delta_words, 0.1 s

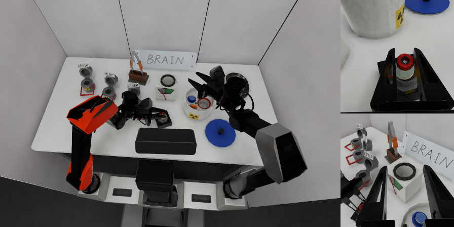R 116 606 488, -70 11 70, 71 3 70, 42. L -20 816 437, 96 25 10, 10 1 -100, 22. Camera 899, 2 88 48, 100 -2 0

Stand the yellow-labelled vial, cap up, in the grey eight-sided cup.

R right 0 open 1 L tipaway 0 open 39
